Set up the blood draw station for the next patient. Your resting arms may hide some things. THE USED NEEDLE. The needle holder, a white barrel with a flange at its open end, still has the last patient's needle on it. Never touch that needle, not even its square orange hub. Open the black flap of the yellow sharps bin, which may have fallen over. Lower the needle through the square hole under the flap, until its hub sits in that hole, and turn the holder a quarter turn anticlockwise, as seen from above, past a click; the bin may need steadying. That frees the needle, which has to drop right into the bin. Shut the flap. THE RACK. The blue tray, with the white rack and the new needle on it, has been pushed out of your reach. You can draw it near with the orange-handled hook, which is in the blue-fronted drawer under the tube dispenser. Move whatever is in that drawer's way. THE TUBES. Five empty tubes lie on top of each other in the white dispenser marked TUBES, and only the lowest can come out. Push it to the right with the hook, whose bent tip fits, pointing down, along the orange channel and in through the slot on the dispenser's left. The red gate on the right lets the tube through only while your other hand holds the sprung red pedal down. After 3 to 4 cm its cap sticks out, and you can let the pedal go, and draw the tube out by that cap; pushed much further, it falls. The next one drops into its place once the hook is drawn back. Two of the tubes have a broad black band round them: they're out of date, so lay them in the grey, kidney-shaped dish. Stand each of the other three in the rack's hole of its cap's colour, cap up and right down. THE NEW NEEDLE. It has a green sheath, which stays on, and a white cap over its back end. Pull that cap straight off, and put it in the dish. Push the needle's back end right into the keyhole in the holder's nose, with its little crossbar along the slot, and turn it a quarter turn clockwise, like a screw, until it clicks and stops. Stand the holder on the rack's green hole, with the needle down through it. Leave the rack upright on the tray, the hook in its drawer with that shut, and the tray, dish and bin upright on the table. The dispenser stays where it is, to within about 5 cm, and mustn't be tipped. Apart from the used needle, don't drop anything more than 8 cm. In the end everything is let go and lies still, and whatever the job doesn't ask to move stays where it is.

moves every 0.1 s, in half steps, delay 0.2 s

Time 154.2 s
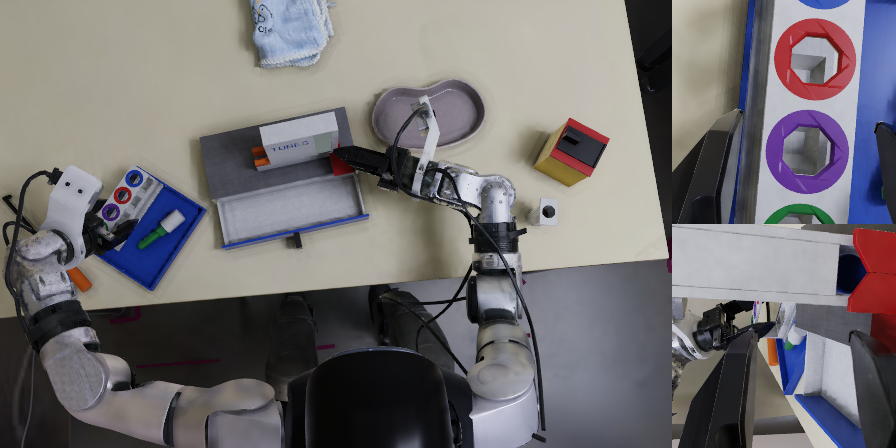C582 R500706305407518531522597510034e554698254 L419721288532582548585497448052e431673231

L501486512506504502500
L501486512506502502500
L501486512506502500500
L501486510506502500500
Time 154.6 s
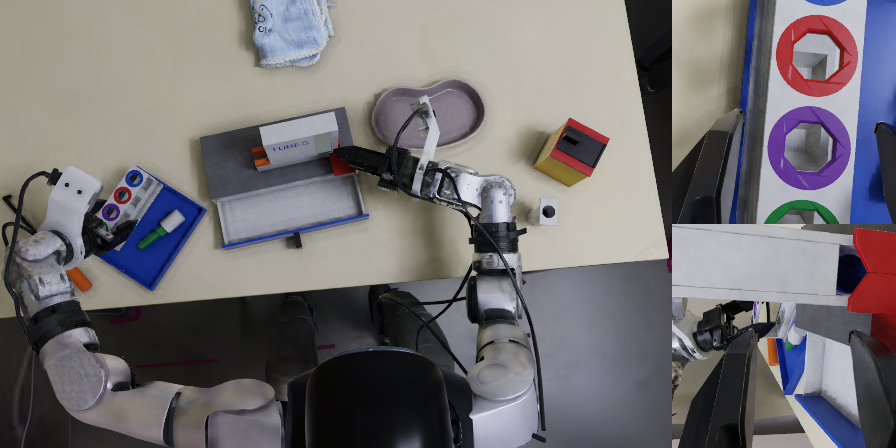C582 R500706305407518531522597510034e554698254 L419720288532582548585497448052e431673231

L499486510506502502500
L501484512506504502500
L499484512506502502500
L499484512506502502500
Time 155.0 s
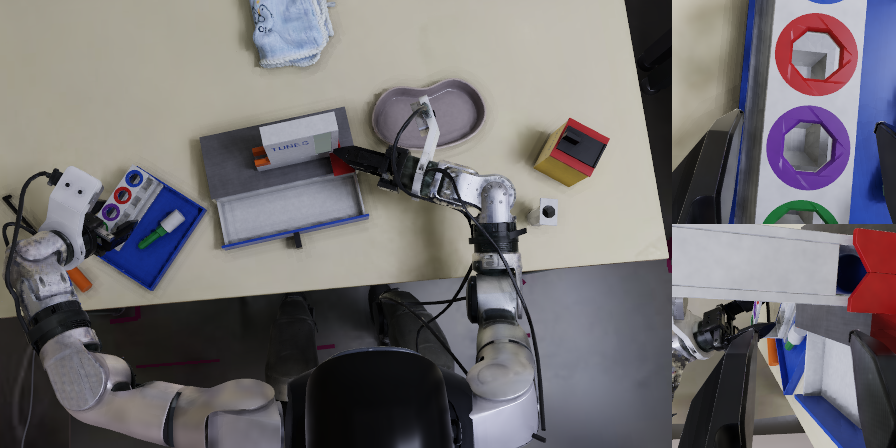C582 R500706305407518531522597510034e554698254 L419721288532582548585497448052e431673231

L499486510506502502500
L499486510506504502500
L499484510506504502460
L499484512508502503460
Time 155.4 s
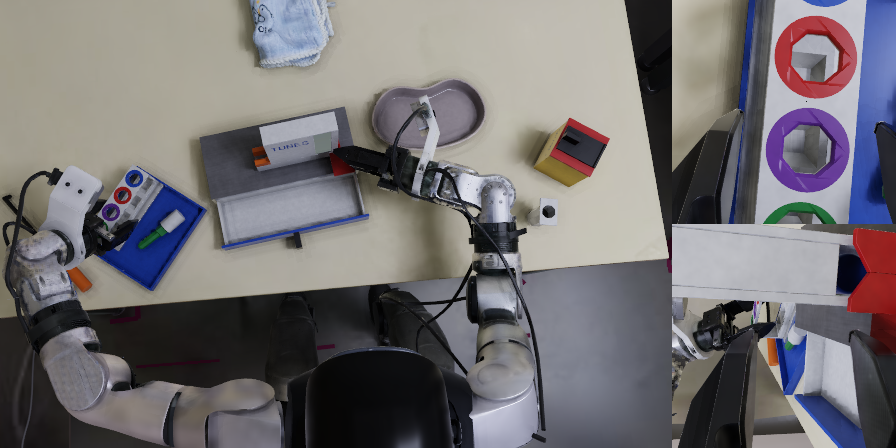C582 R500706305407518531522597510034e554698254 L419721288532582548585497448052e431673231

L501484512508502503463
L501484512506504502471
L499484512506502500471
L499486512506502500471
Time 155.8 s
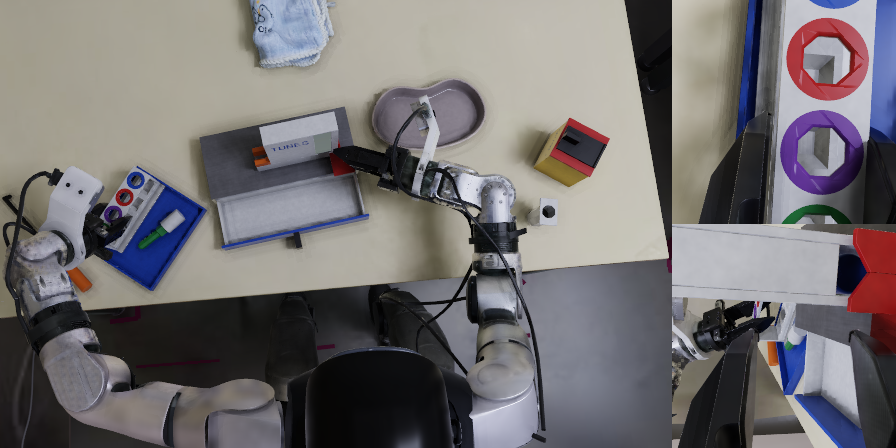C582 R500706305407518531522597510034e554698254 L419720288532582548585498448030e431673230

L501486512506504500490
L501486512506504502490
L501486512508504503490
L503484512508504503490
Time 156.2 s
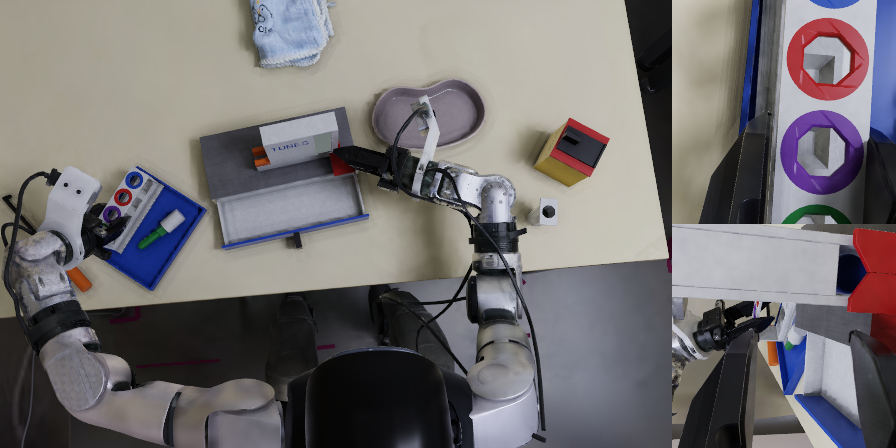C582 R500706305407518531522597510034e554698254 L419720288532582548586497449030e431673231

L501484512506504502490
L501484512506502500490
L501476510506502500490
L503466510506504502490
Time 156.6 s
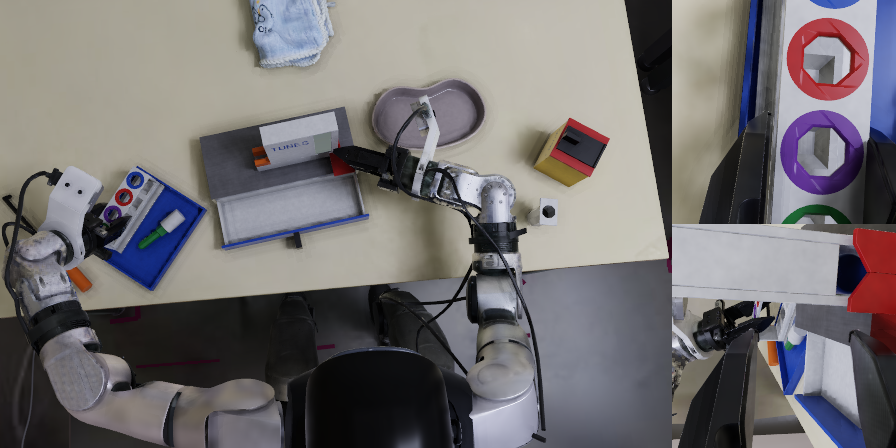C582 R500706305407518531522597510034e554698254 L419720288532582548586497448030e431673230

L507454509508504501490
L511444509508502501490
L518440503508502501490
L526438502510502499490
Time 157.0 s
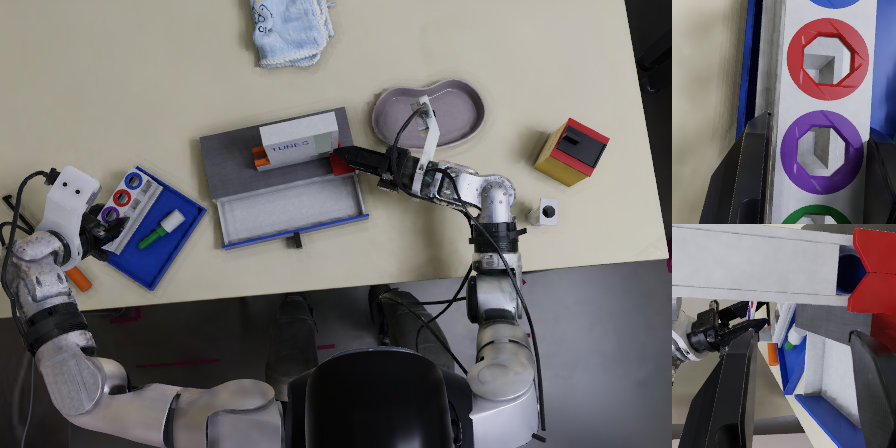C582 R500706305407518531522597510034e554698254 L419718287531583547585497448030e430671229

L524452508510504499490
L517462517512504497490
L507472520512504499490
L503474516510502501490
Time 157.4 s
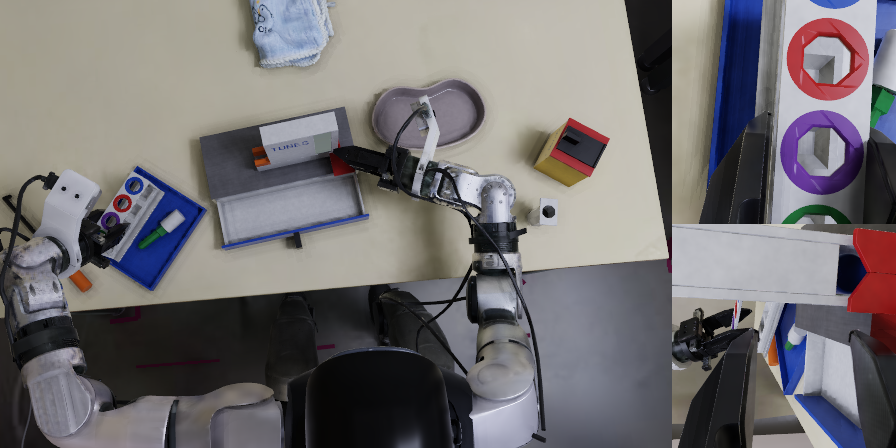C582 R500706305407518531522597510034e554698254 L422712285532583546585496448030e429665225

L501476516510502501490
L501476516510502501490
L501478516510502501490
L503478516510502501490
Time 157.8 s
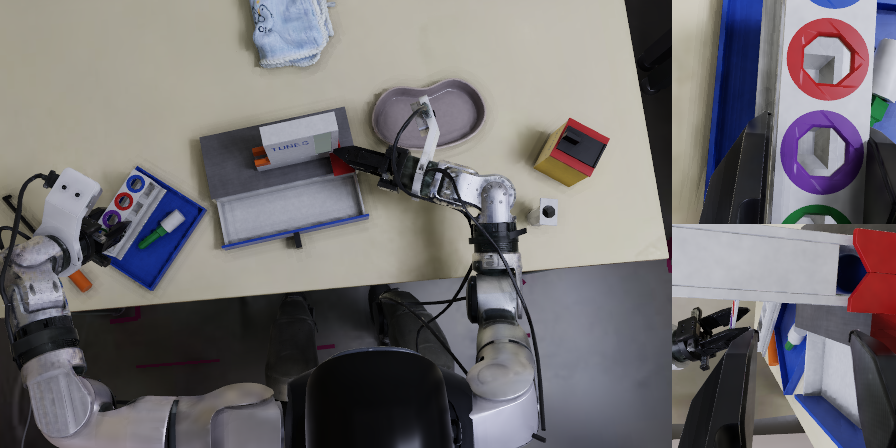C582 R500706305407518531522597510034e554698254 L422712285532583547585496448030e429665225

L503478516510502501490
L501480514510502501490
L501480514510502501490
L501478514510504503490
L501476516510504503490
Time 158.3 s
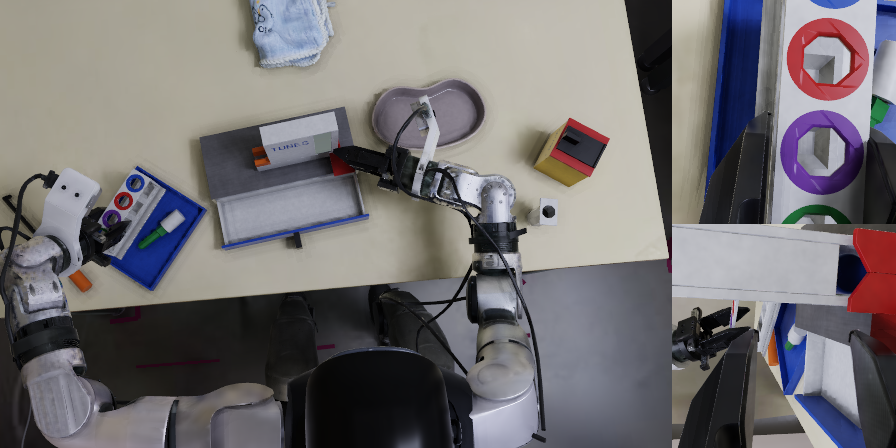C582 R500706305407518531522597510034e554698254 L422712285532582547586496449030e429665225

L501478516508504503490
L501478514508502501490
L499482512508502503490
L501484510508502503490
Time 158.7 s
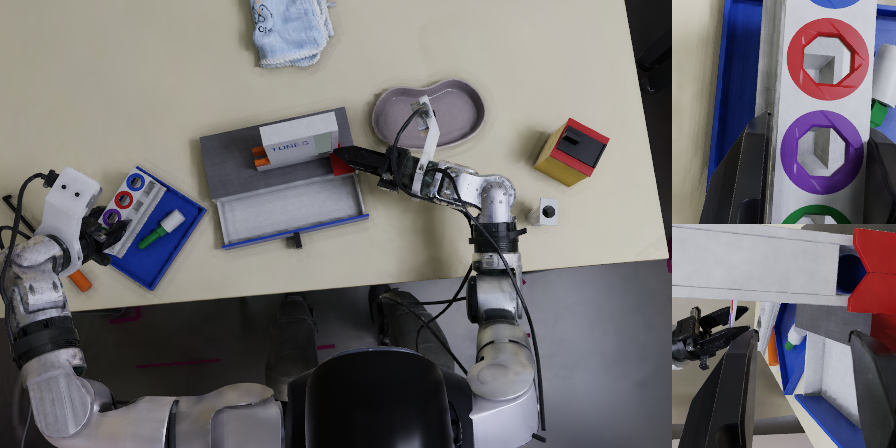C582 R500706305407518531522597510034e554698254 L422711286532582548585497448030e429665225

L499480514508502503490
L501476516510504501490
L501478516510504501490
L499482512508502503490
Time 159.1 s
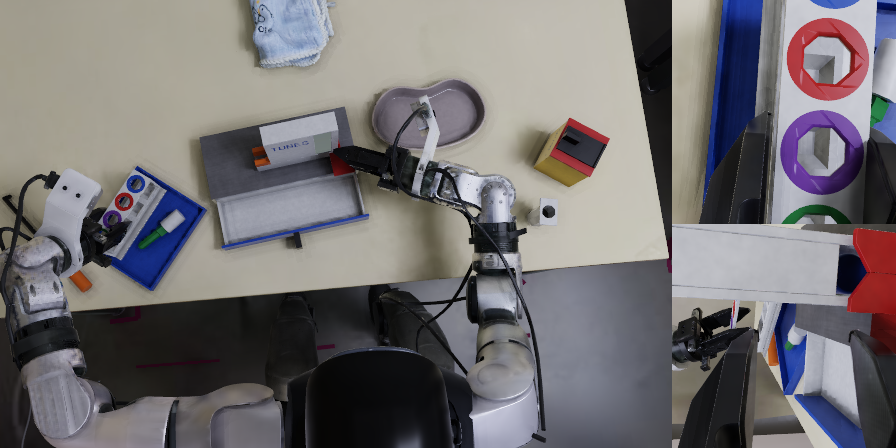C582 R500706305407518531522597510034e554698254 L422712285532582547585497448030e429665225

L501482514508502503490
L501482512508502503490
L501480514508504501490
L501480514508504501490
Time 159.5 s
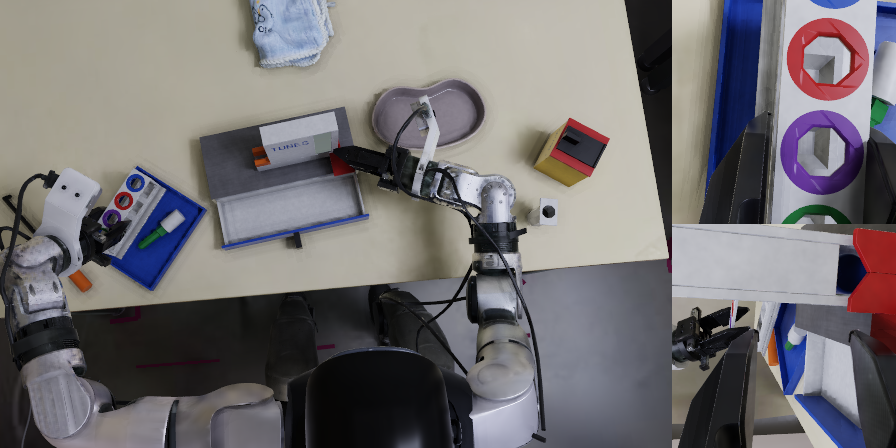C582 R500706305407518531522597510034e554698254 L422712285532582547586497448030e429665225

L501480514508504501490
L499484512508502503490
L499484512508502503490
L499484512508502503490
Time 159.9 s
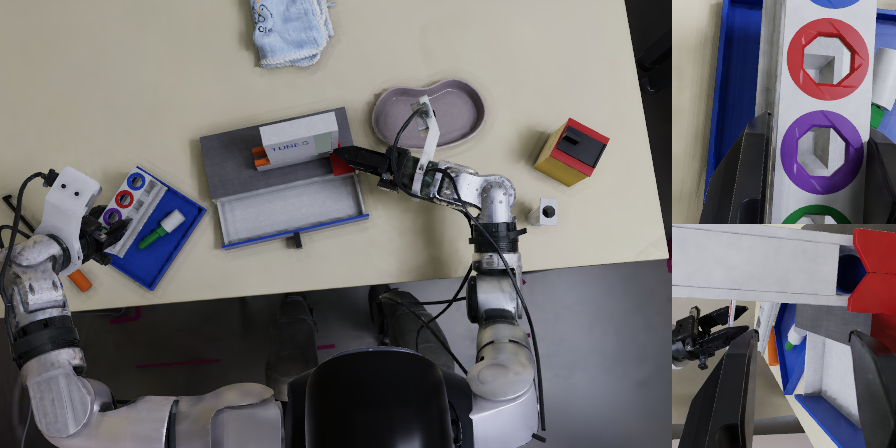C582 R500706305407518531522597510034e554698254 L422711286533582548585496448030e429665225

L499482512508504503490
L499482512508504503490
L499482512508504503490e500526498
L499482514508502503490e504554500
L493476516510500505490e510570507
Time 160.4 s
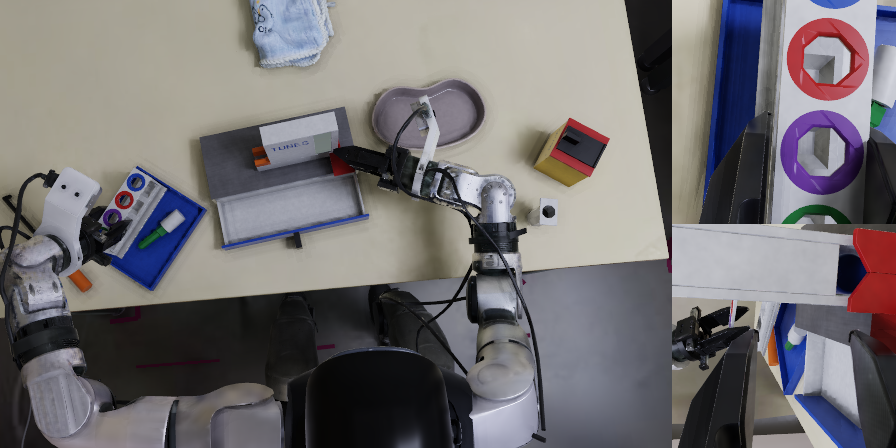C582 R500706305407518531522597510034e554698254 L423712285534582547585495447030e430668225

L489466517511500509490e515568517
L487470513509500509490e522564528
L485470511507500511490e528558538
L486476507505500510490e524538534
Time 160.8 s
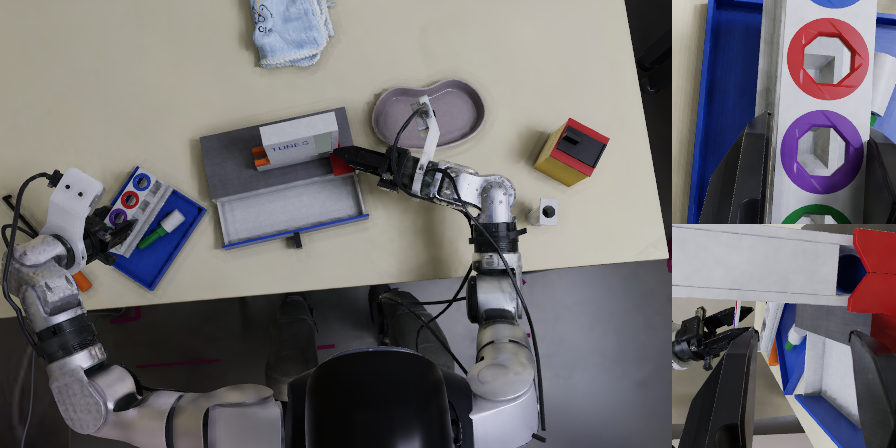C582 R500706305407518531522597510034e554698254 L424712286536580548585494447030e432679227

L486480505505500510490
L490480505505502510490
L499482510506506506490
L503482512506506504490
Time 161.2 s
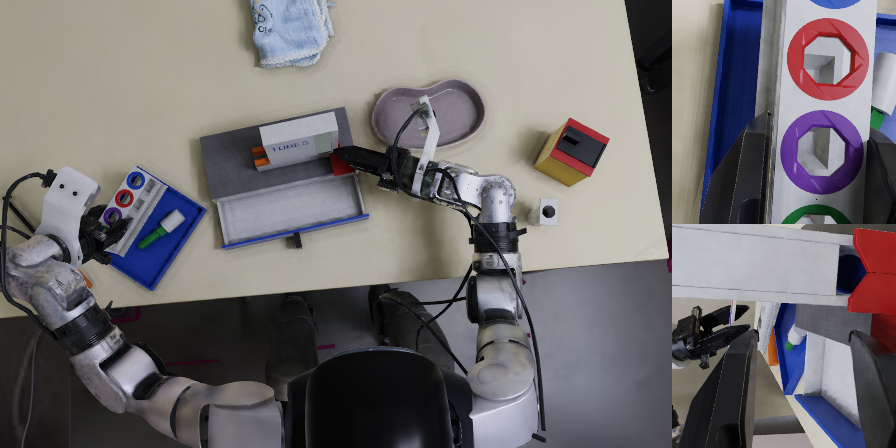C582 R500706305407518531522597510034e554698254 L422711286533581549586496449030e435686230

L503484512506506504490
L503484510506506506490
L503484510506506506490
L503484510506506506490
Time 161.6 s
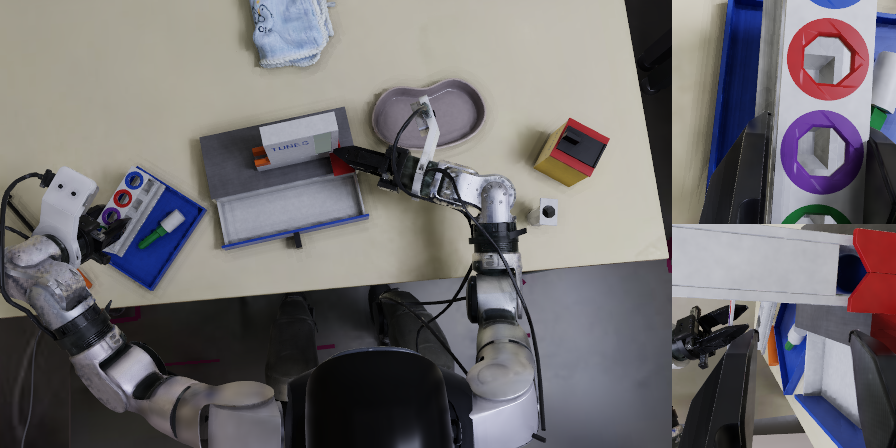C582 R500706305407518531522597510034e554698254 L422711286533581549586495449030e435686230

L501486510506506504490
L501486510506506504490
L501488508504504504490
L501488508504504504490
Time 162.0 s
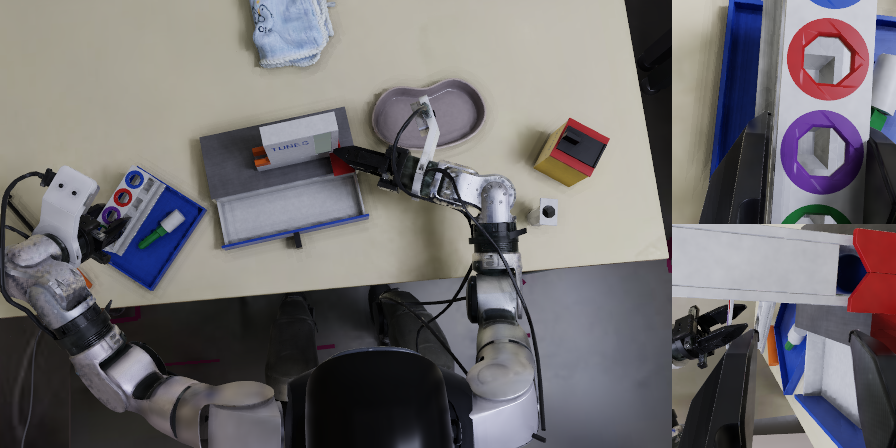C582 R500706305407518531522597510034e554698254 L422710286533581549586497448030e435686230

L501488508504504504490
L501488508504504504490
L501488508504504504490
L501488508504504504490
L501488508504504504490
L501488508504504504490
L502492504
L502496502
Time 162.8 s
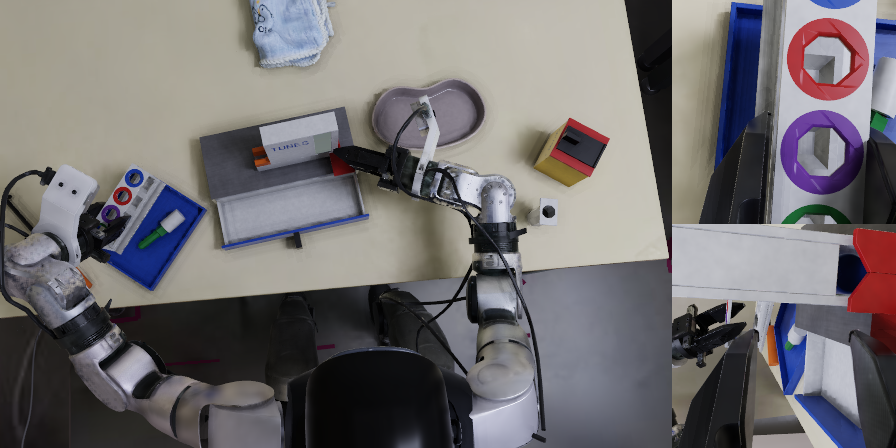C582 R500706305407518531522597510034e554698254 L422710287533580550585498448030e435685231

hold
hold
hold
L521484485500504500490
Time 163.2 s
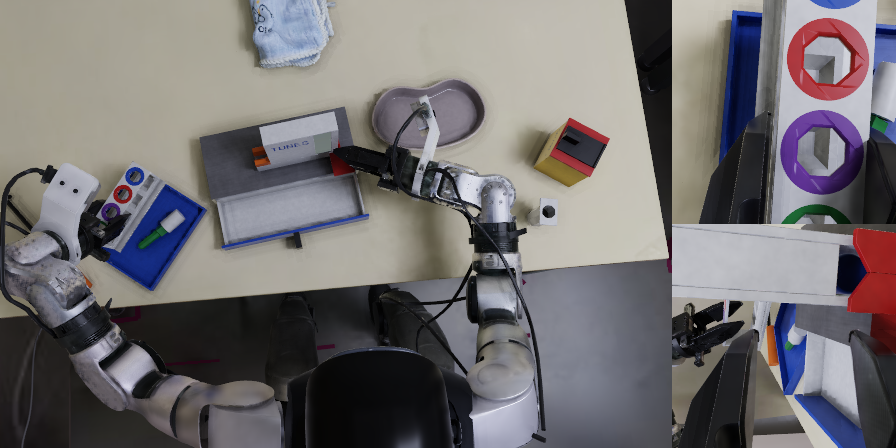C582 R500706305407518531522597510034e554698254 L422709287532580550585499447030e435685230

L544470471500508500490
L541472479502508498490
L547466481504510496490
L550460473504508496490e488480465
L556456466502510496490
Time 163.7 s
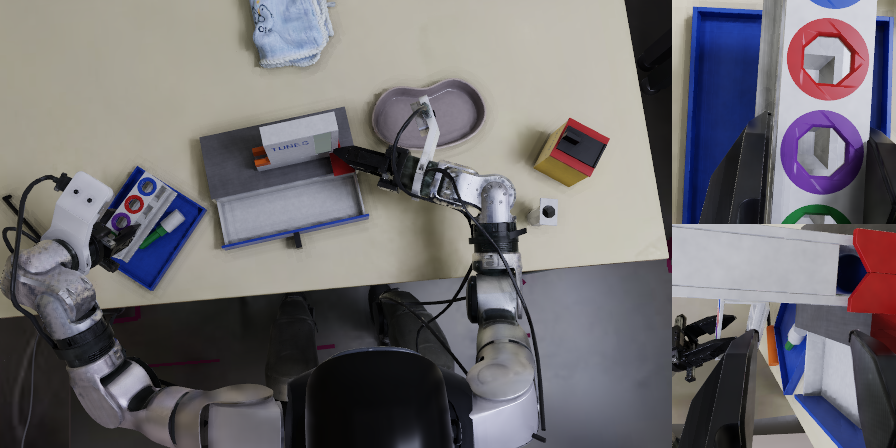C582 R500706305407518531522597510034e554698254 L428705283533582547582500443030e433684224

L566456470502512496490
L568460472502512496490
L564468472502510498490
L568476476502510496490
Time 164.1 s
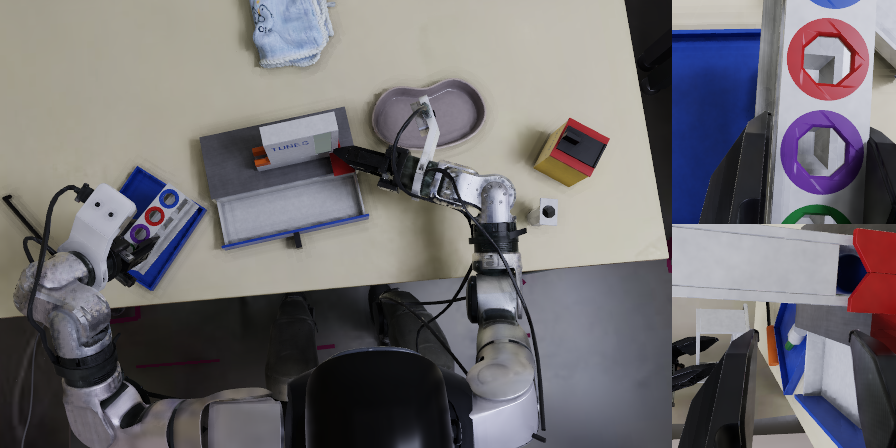C582 R500706305407518531522597510034e554698254 L439699277537582544577500436030e432681220

L573484481500512496490e494484498
L571490483498512498490e494482504
L575496483496514498490
L579500485496514496490
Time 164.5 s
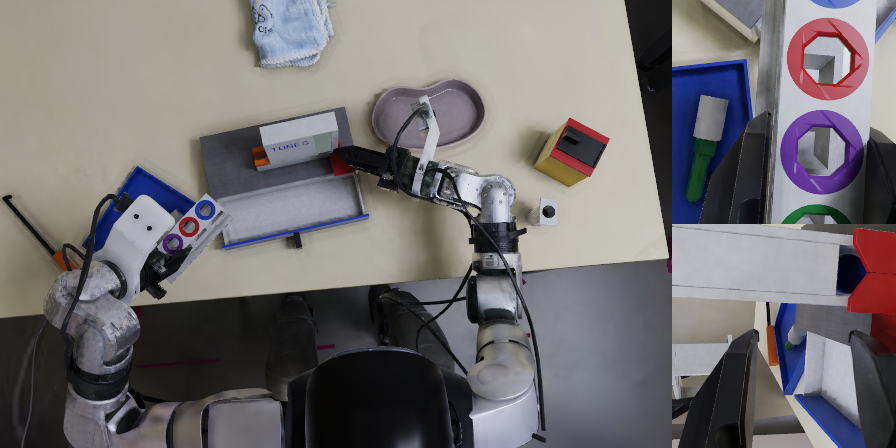C582 R500706305407518531522597510034e554698254 L450695274540581543572501431030e431680220

L575500485496512498490
L575504483494512498490
L577508481492512497490
L580508477488514497490e494446528
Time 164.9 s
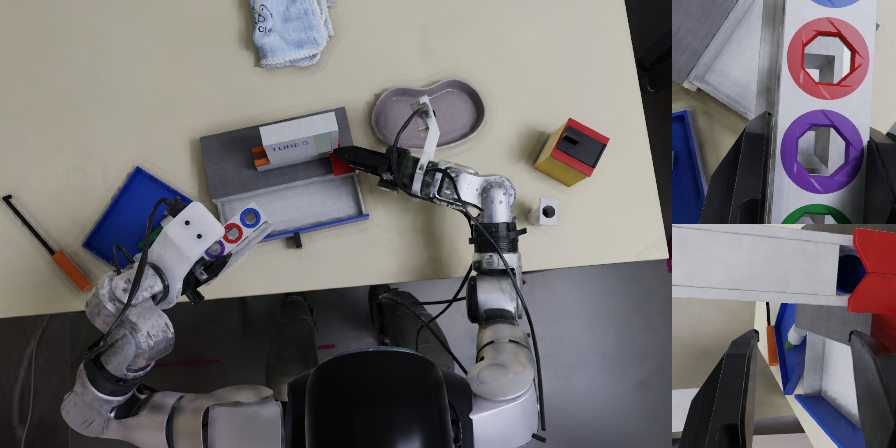C582 R500706305407518531522597510034e554698254 L465693272543581540564504423030e431676226

L590502472488516493490
L598500468489518491490
L592502472487516489490e503412510
L588510480487512489490e511402513
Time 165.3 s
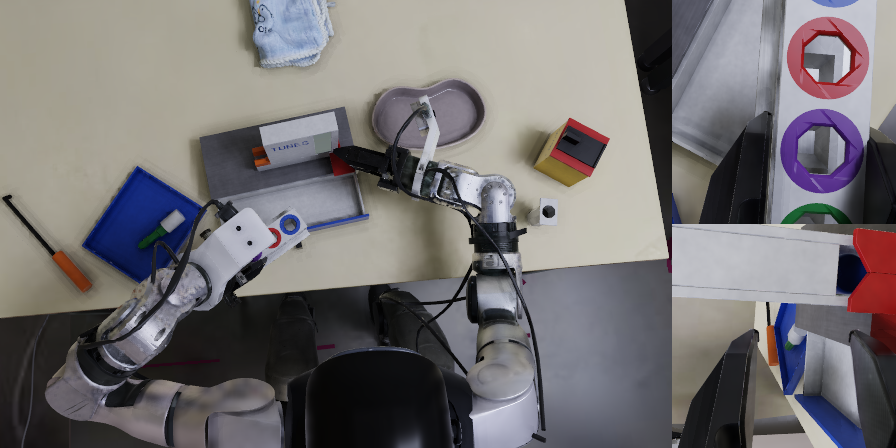C582 R500706305407518531522597510034e554698254 L477693270543583536556507418030e430667230

L589518484485512489490
L579528481481508489490
L563558484474504496490
L554572496476500500490e545474581
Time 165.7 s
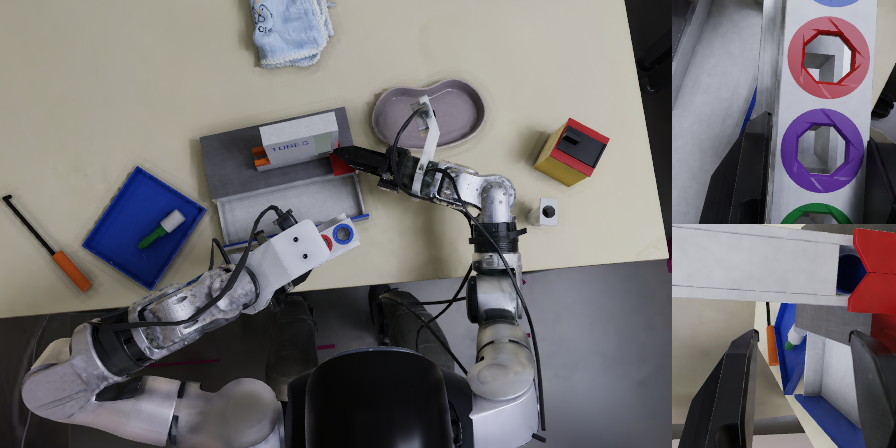C582 R500706305407518531522597510034e554698254 L493690269550580533544510411030e433651235

L548566505482500501490e543496579
L542554525494500500490
L546554535502502498490
L548554535504506498490
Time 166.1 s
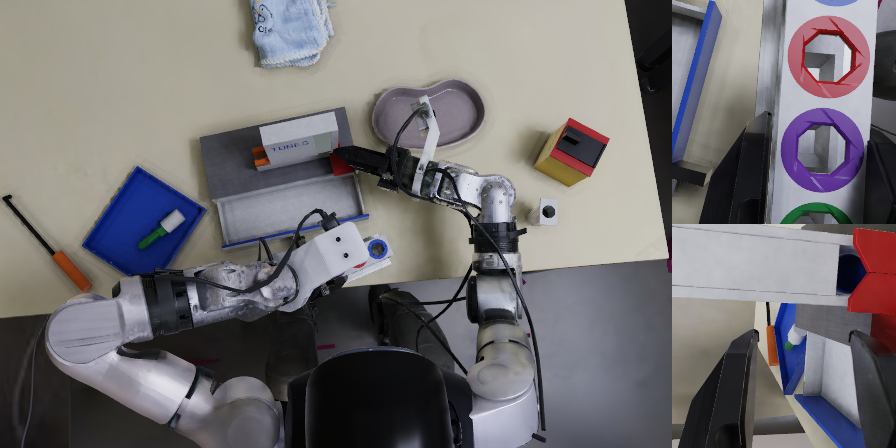C582 R500706305407518531522597510034e554698254 L503701266551583520539498408030e440647247

L544546537506504498490
L536538534506504498490
L530534530
L524524526
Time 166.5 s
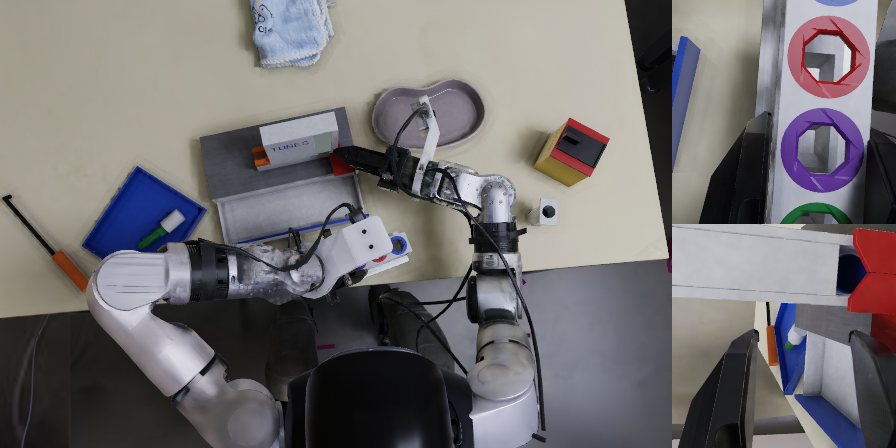C582 R500706305407518531522597510034e554698254 L511712269552584516535497406030e448653258

L517520519504500498490
L513518517
L511516513
L511510513e504522504
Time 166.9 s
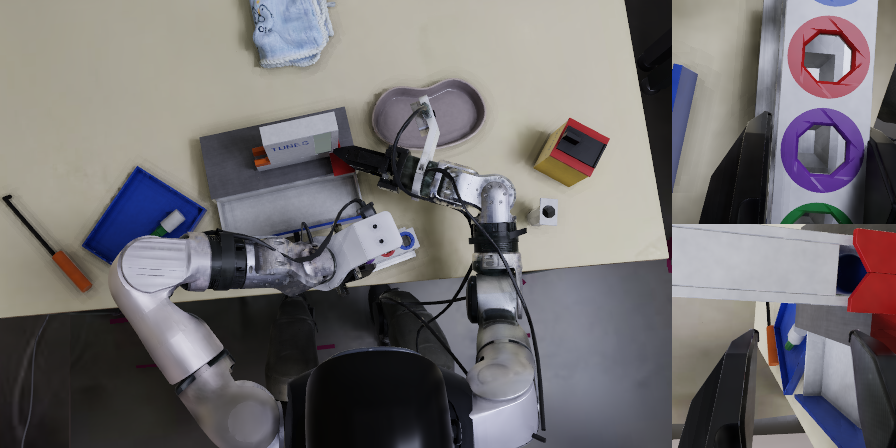C582 R500706305407518531522597510034e554698254 L513717271552584517534497406030e451657261

L509510511e502522502
L509508513506502498490
L511506513508502499490
L509508511506502498490
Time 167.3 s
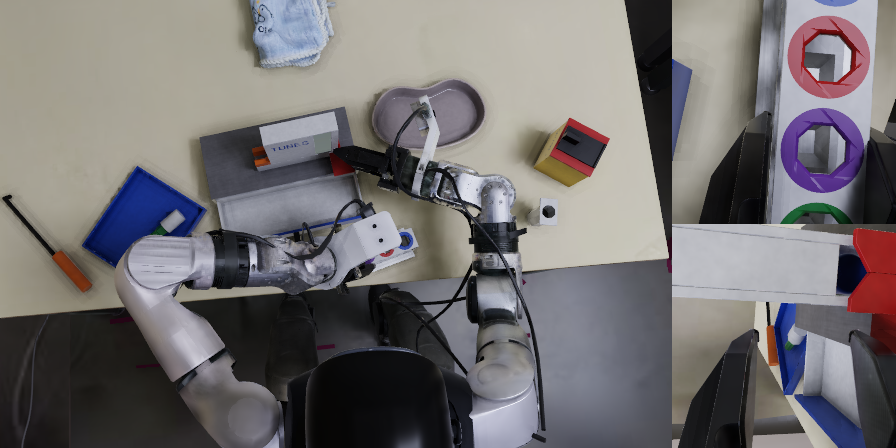C582 R500706305407518531522597510034e554698254 L513720271552584516535497406030e451660261

L509504509
L505502508
L504502506
L504502504
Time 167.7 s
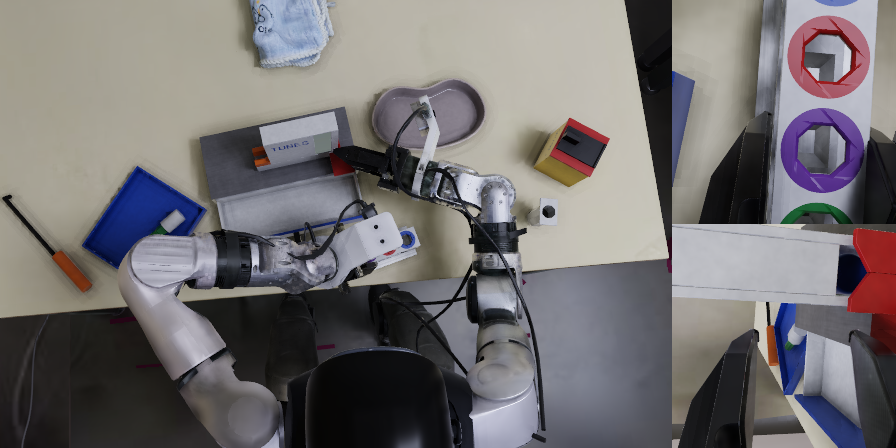C582 R500706305407518531522597510034e554698254 L514721272553583518534498406030e451663261

L504502506
L504502506
L504502506
L504502504
L504502504
L504502506
L504502506
L504502506
L504502506
L504502506
L504502504
L504502504
L504502506
L504502506
L504502506
L504502504
L504502504
L504502506
L504502506
L504502506
L504502504
L504502506e494530496
L504502506e487558487
L503498508e487574483
L501496510e497576482
L499498510e505578480
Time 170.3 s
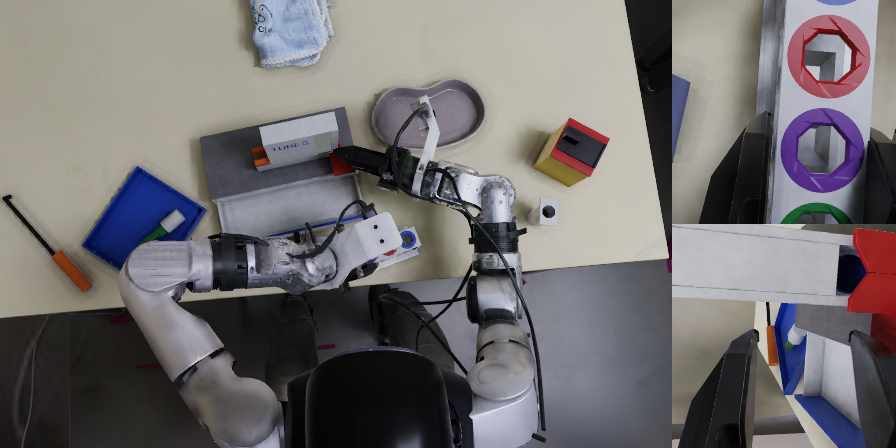C582 R500706306407518531522597510034e554698254 L514722272554583517535497406030e450670259

L499498510e513576479
L499498512e524574477
L497498510e532572478
L495498510e536566478
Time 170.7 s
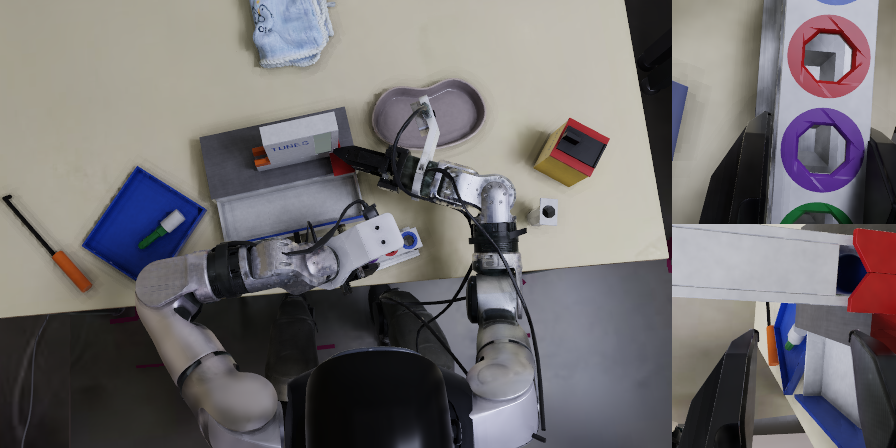C582 R500706306407518531522597510034e554698254 L515722272554583517533498406030e450681256

L493498510
L493498510
L495498508
L500500504
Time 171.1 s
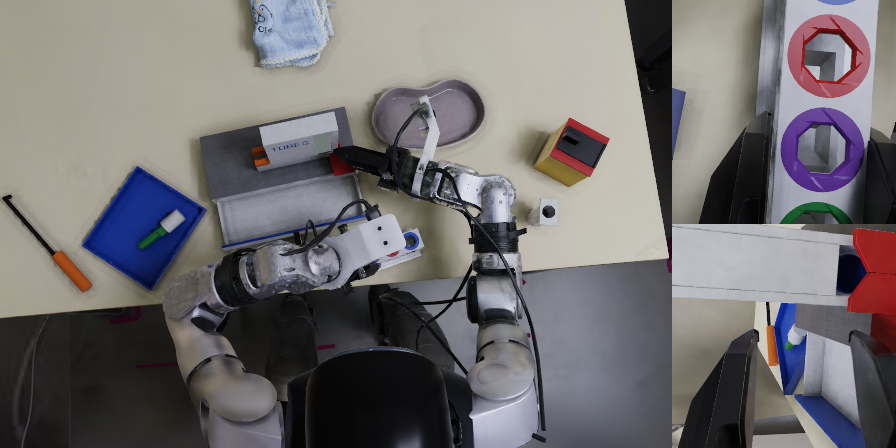C582 R500706306407518531522597510034e554698254 L515721272553583517532499405030e455691252

L502500504
L502500504
L502500504
hold
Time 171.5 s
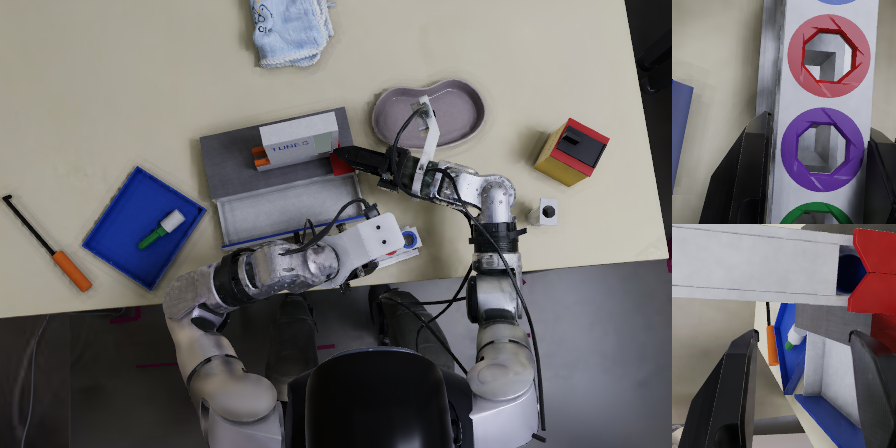C582 R500706306407518531522597510034e554698254 L514721272553583517533499405030e455691252

L502500504
L502500504
hold
hold
hold
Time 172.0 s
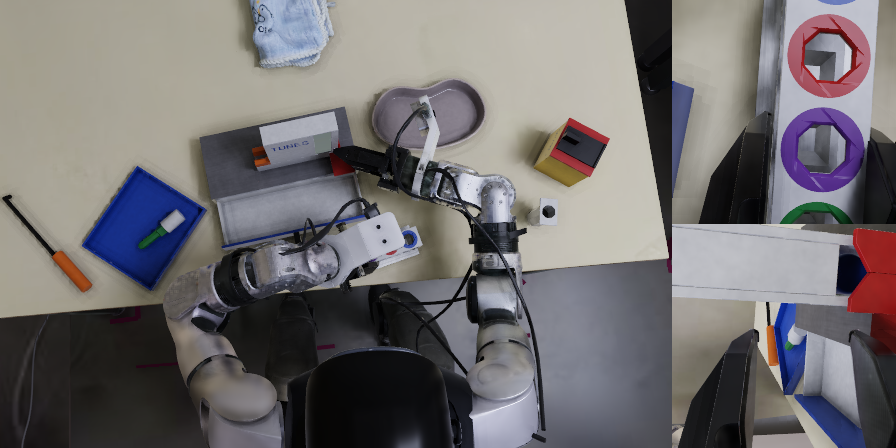C582 R500706306407518531522597510034e554698254 L515721272553583517533499406030e455691253

hold
hold
L500500500500500500517
L500500500500500500517
L502498498500500498513
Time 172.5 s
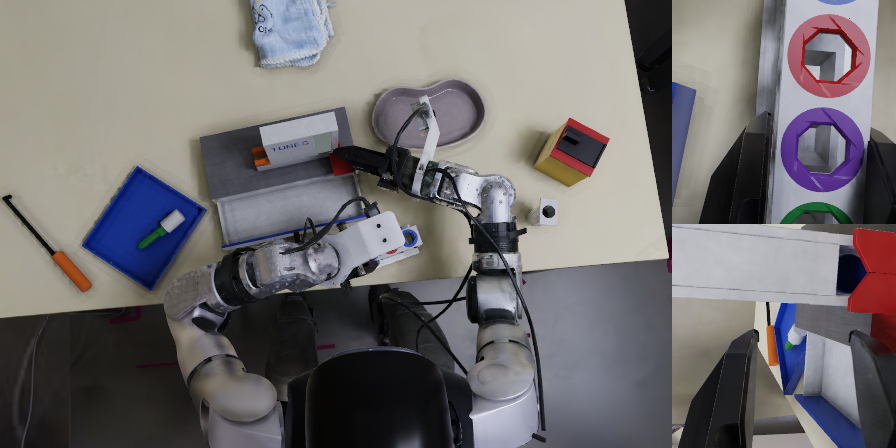C582 R500706306407518531522597510034e554698254 L514721273553583518533499406031e455691253

L504498496
L504498496
L504498496
L504498494
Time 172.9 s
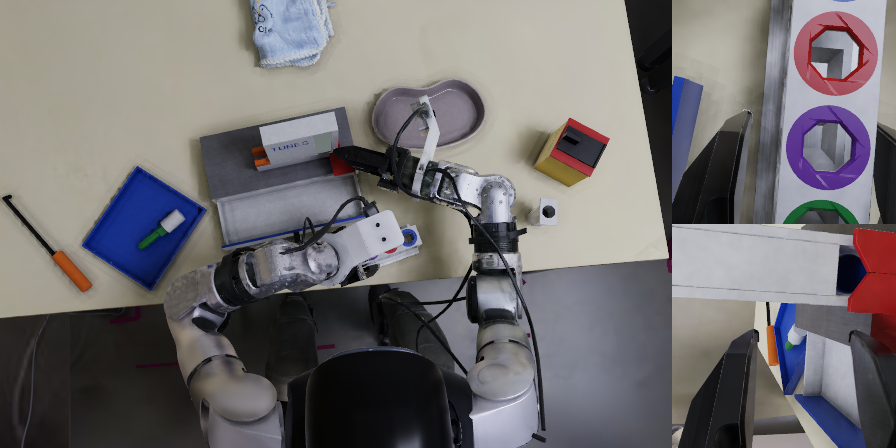C582 R500706306407518531522597510034e554698254 L514722273552583519534500406045e455692252

L504498494
L504498494
L497484490
L487470487
L469458482496498498500
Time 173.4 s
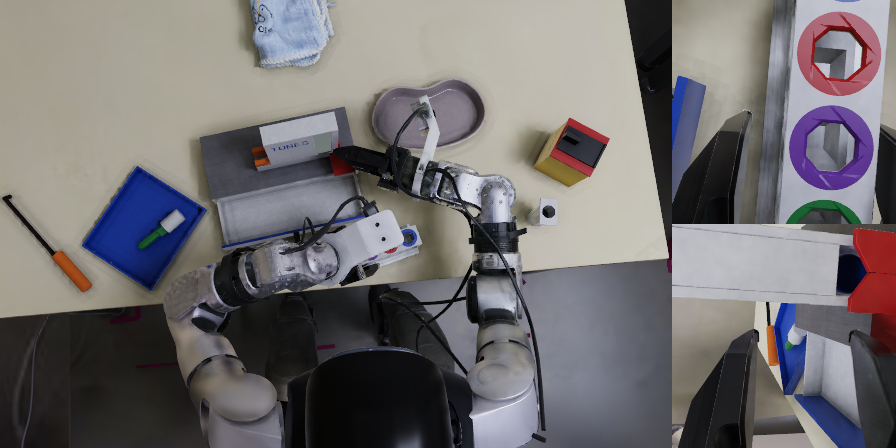C582 R500706306407518531522597510034e554698254 L514721274552583520535501406045e454691252

L455454481494494498500e458466495
L439458480492486497500e433450484
L437460482492478495500
L451466483493480491500
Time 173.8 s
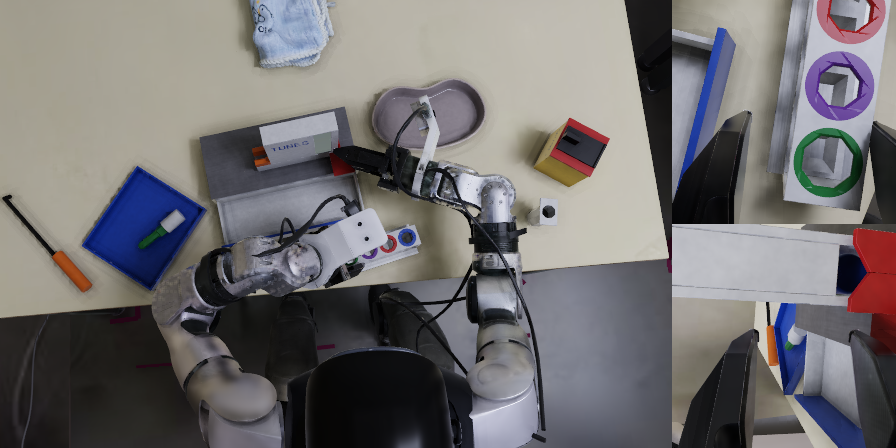C582 R500706306407518531522597510034e554698254 L504715273548585523541502409045e449687250

L451470483493478491500
L443470488492474493500e444444444
L441468490494474494500e446434438
L444468492494474494500
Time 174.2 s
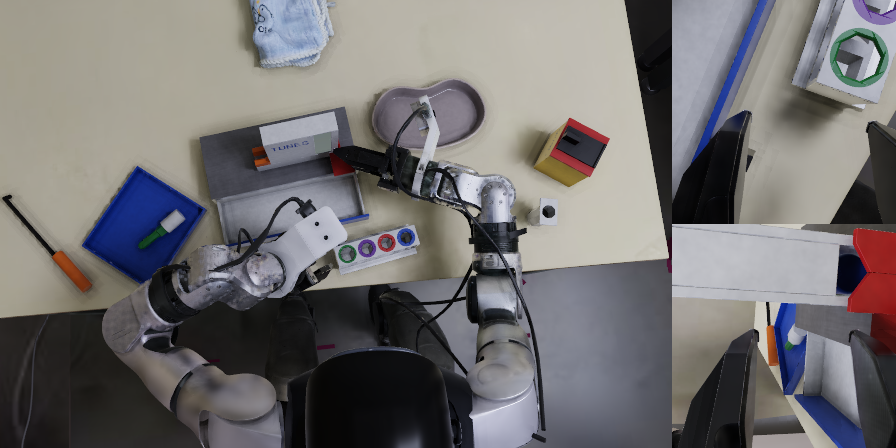C582 R500706306407518531522597510034e554698254 L493710272545585528553500415045e439680244

L444468492495474492500
L442468496496474494500
L440464498498474494500e483436425
L435460506502472494500e490448431
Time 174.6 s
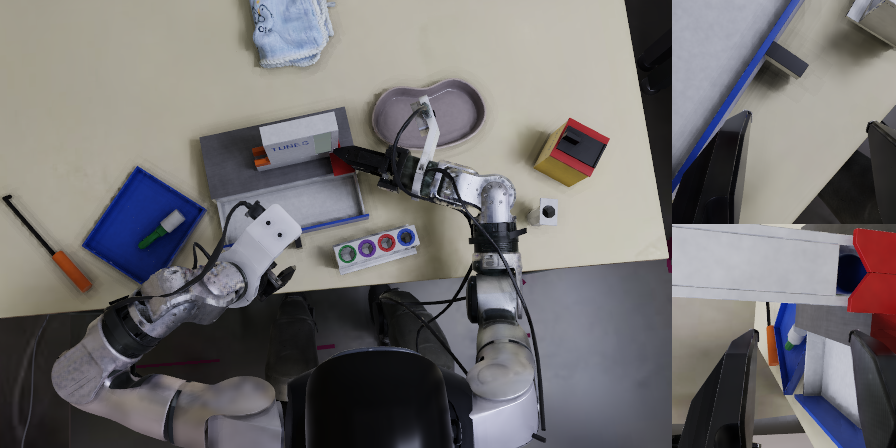C582 R500706306407518531522597510034e554698254 L478707269538587532569496428045e431669231

L437458514506472496500
L439450520510472495500
L427456511506470498500
L428466501500470500500
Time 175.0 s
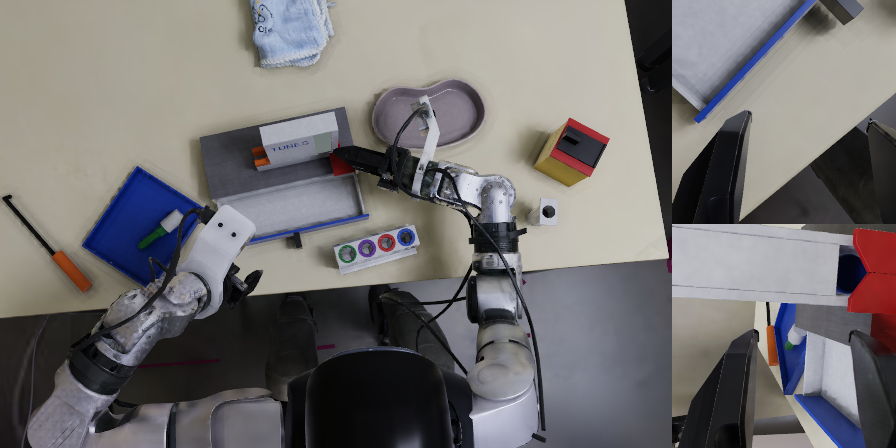C582 R500706306407518531522597510034e554698254 L468703269534587535579493440045e429663221

L426468499496470500500e499492478
L424470499496470500500e501486480
L426470501498470500500
L424472503500468500500
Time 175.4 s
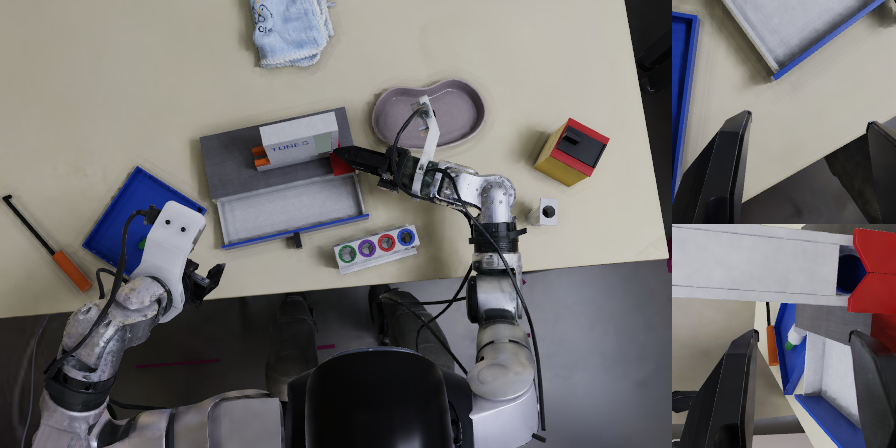C582 R500706306407518531522597510034e554698254 L455698269527588540589493455045e429666217

L420480499496466500500
L434482502498472502500
L437494506500468502500
L438512504500462500500
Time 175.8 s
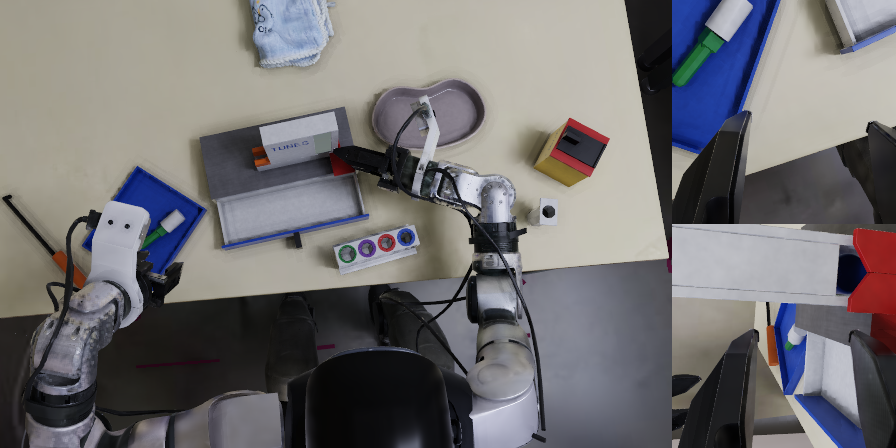C582 R500706306407518531522597510034e554698254 L440694268517589542597493476045e429663213

L434528502496458498500
L440540498494458498500e503488484
L440544498494456498500e503482486
L444538504498456498500
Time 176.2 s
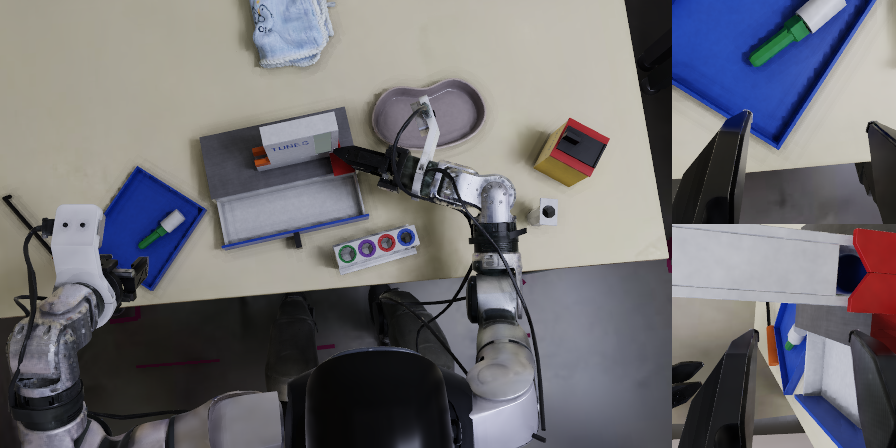C582 R500706306407518531522597510034e554698254 L428699268504591542600496500045e429663212

L443528516502458498500
L439538506496456498500
L438542502496454498500
L438544500496454498500
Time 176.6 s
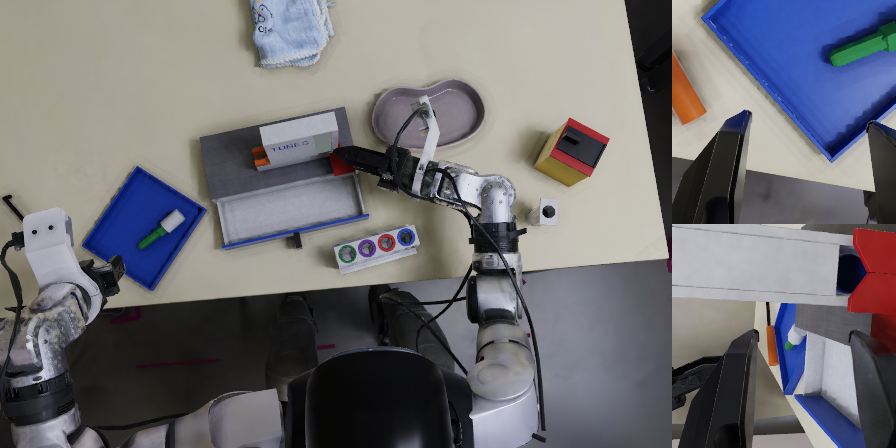C582 R500706306407518531522597510034e554698254 L417706268492592539596497527045e429661211

L460528501498470498500
L462524501498472500500e499512516
L464524500498472500500e497518516
L462530496496472498500
